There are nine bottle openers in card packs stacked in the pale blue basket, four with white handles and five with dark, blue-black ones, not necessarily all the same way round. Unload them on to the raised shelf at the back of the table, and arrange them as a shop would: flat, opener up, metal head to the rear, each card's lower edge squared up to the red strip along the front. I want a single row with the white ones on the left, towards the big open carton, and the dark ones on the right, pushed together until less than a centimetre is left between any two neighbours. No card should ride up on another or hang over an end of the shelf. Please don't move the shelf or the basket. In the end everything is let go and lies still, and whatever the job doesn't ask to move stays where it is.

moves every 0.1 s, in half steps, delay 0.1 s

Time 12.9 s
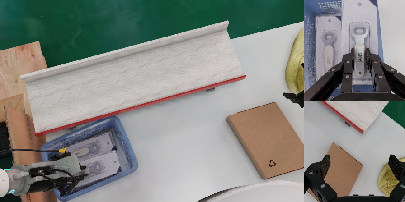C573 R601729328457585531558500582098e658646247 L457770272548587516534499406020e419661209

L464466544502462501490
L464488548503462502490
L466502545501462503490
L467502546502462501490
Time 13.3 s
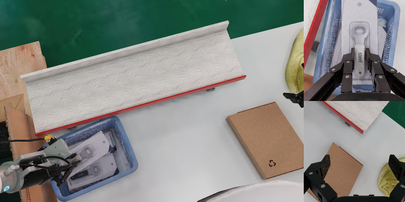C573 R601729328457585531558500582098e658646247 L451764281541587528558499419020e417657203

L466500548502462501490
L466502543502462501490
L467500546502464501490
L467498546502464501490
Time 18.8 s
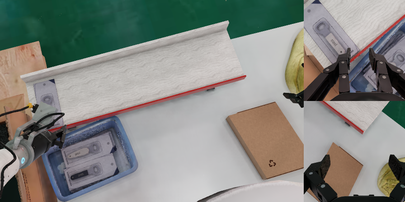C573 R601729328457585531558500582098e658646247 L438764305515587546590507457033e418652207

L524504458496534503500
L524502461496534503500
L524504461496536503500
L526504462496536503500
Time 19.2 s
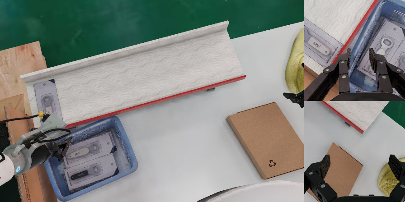C573 R601729328457585531558500582098e658646247 L443764297524589539574509434033e417653206

L529504461496536503500
L526520466496538503500
L522538473496536503500
L518552480496528503500
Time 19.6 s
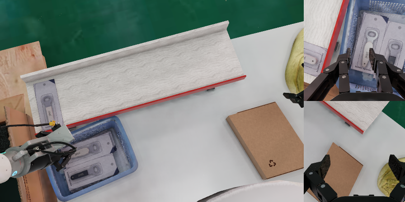C573 R601729328457585531558500582098e658646247 L448766291532590530553510416033e419655210

L514552487497520501500
L507544492498514499500
L506536494498510499500
L507526495497506501500
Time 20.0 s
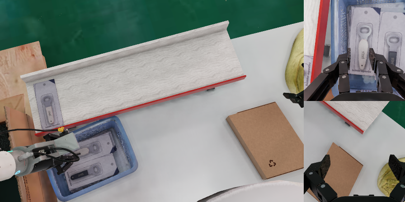C573 R601729328457585531558500582098e658646247 L449775289534591525540510409033e422661215

L506520497
L501518498498504499500
L497520496498504499500
L504518497498504499500
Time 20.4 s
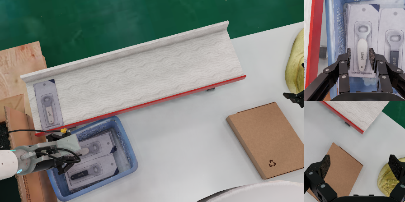C573 R601729328457585531558500582098e658646247 L449779289535591523537509407033e424663218

L506518497
L502518497499504502500
L501512498
L498506499
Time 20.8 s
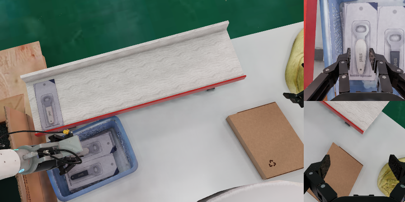C573 R601729328457585531558500582098e658646247 L451782288536591522534509406033e425665220

L497504498
L497504498
L497504498
L497502498
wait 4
L500510500
L498518499
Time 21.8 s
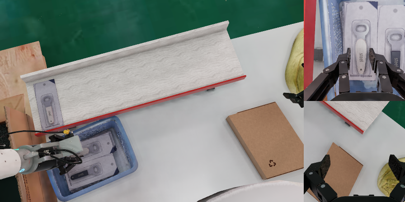C573 R601729328457585531558500582098e658646247 L450782288535591521534509406033e426666221

L504518497
L505514498
L506510501
L503510502
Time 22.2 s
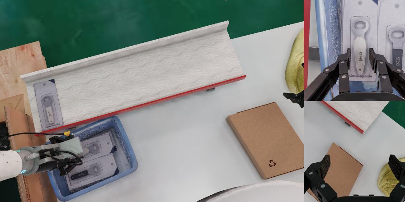C573 R601729328457585531558500582098e658646247 L450786287535591521534509406033e427668221

L503512502
L504512500
L504508500501498498467
L503502502501498498467
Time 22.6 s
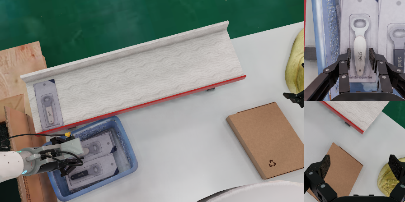C573 R601729328457585531558500582098e658646247 L450788288535591521534509406028e427669222

L501502498500500500478
L501500498500500500481
L501500498500500500481
L501500498498500499481
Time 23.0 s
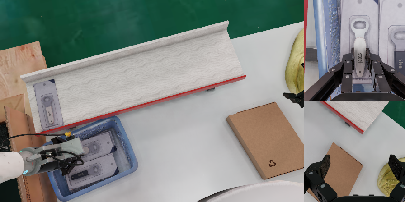C573 R601729328457585531558500582098e658646247 L450788288535591522534509407020e427669221

hold
hold
hold
hold
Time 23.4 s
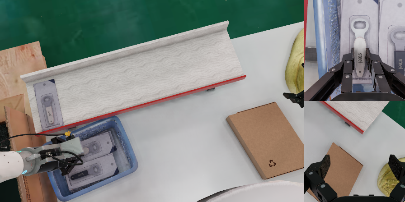C573 R601729328457585531558500582098e658646247 L450788288536591522535509407020e427669222

L500478500
L500458500
L497426505
L493406505
L489398519502488501490
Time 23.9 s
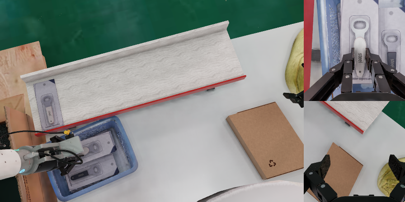C573 R601729328457585531558500582098e658646247 L451778287536591520534507406020e425663220

L486404529502476501490
L487440536503468499490
L485474540503462499490
L487496536501462498490
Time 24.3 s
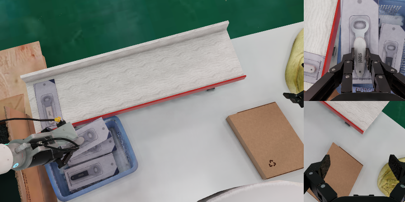C573 R601729328457585531558500582098e658646247 L450764292532591526552506415020e421654215

L489496540501462498490
L488496541501462498490
L491496541503464499490
L491496541503462499490
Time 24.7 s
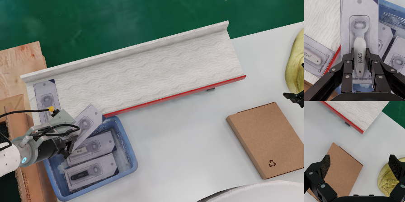C573 R601729328457585531558500582098e658646247 L448764299525591534574504433020e420653214

L491496541501462498490
L492494543501464498490
L496494544501466498490
L499496543502466501490
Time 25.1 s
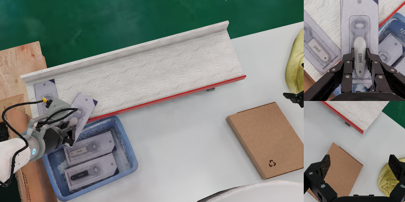C573 R601729328457585531558500582098e658646247 L446765306516591539591502458020e421651216

L497496542502464501490
L499494543501466498490
L496492544501466498490
L497494542500464500490
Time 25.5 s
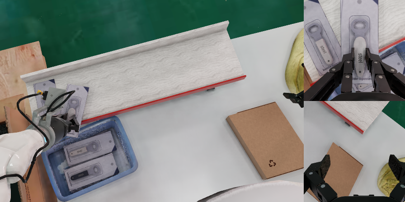C573 R601729328457585531558500582098e658646247 L445765313506591542599500486020e425648223

L497496542500466500490
L499498543500466500490
L496500539500464500490
L502512529500476500490
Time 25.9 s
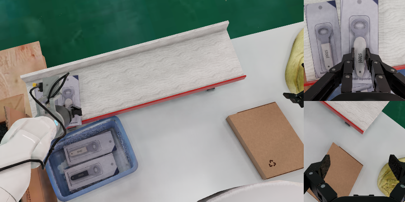C573 R601729328457585531558500582098e658646247 L443765321495591542599498515020e431648232

L504522518500486500490
L502528505498488499490
L502520505498492499490
L503516504
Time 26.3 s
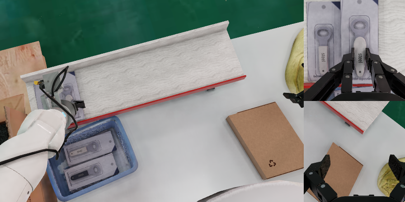C573 R601729328457585531558500582098e658646247 L443768325491591541597498526020e436650237

L503516499
L503516499
L500516500
L500514500
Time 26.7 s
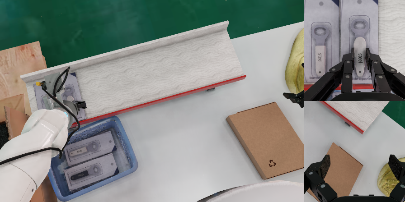C573 R601729328457585531558500582098e658646247 L443771325491591540596498527020e437651238

L500508500
hold
hold
hold
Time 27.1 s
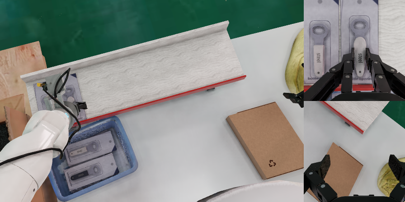C573 R601729328457585531558500582098e658646247 L443773324491591540596498527020e437652239

L500498496499498502506
L501498489
L505496487500502504500
L503496486
L502500485
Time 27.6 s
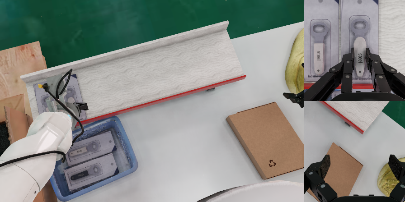C573 R601729328457585531558500582098e658646247 L444772323489591540596500527020e437652239

L499504486
L498506487496500503500
L498506487496500503509
L499504490
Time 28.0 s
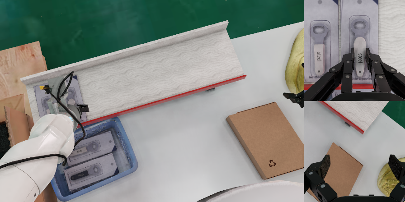C573 R601729328457585531558500582098e658646247 L444772322488591540596501527020e437651238

L498504492498500499514
L498504492
L498502495500498500510
hold
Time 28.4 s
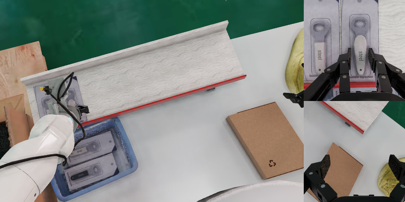C573 R601729328457585531558500582098e658646247 L444773321488591540596501527032e437651238

hold
hold
hold
hold
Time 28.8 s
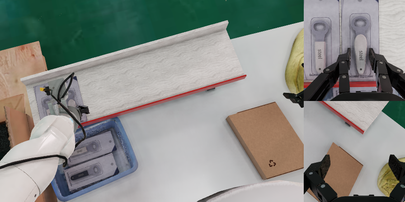C573 R601729328457585531558500582098e658646247 L444773321488591540596501527033e437651238

L499500506503498499500
L498502512506498501500
L497502514506500501500
L498502512506500501500
L497500510
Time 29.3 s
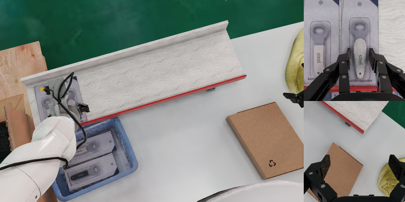C573 R601729328457585531558500582098e658646247 L444773323487590543596500529033e437652238

L499500506504500500500
L500500509
L500500504502500501467
L499500502502500501467
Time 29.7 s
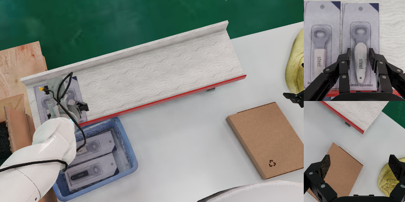C573 R601729328457585531558500582098e658646247 L443773325486588545596500529028e436653237

L502500501502502501478
L502502501500500500481
L501502498500500500481
L501500498500500500481
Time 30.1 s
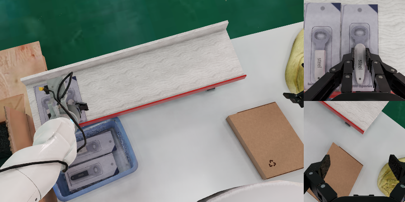C573 R601729328457585531558500582098e658646247 L443773325486588545596500529020e436653237

hold
hold
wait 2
L501496498500500500506
L502492497
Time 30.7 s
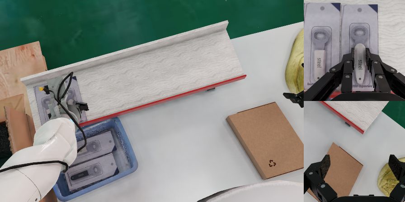C573 R601729328457585531558500582098e658646247 L443773325486588546596500529020e436653237

L502492492499500497500
L502494492
L501498494
L502500497
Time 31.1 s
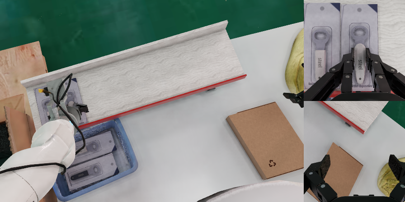C573 R601729328457585531558500582098e658646247 L444772323487588545596499529020e435653236

hold
hold
L501500498500500500509
hold
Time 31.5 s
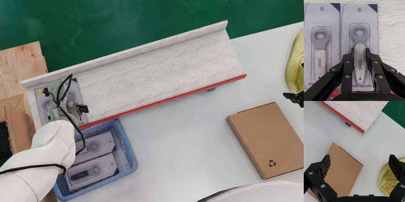C573 R601729328457585531558500582098e658646247 L444772323487588545596499529020e435653236

L501502498500500500514
hold
L499500502500500500511
L498498503
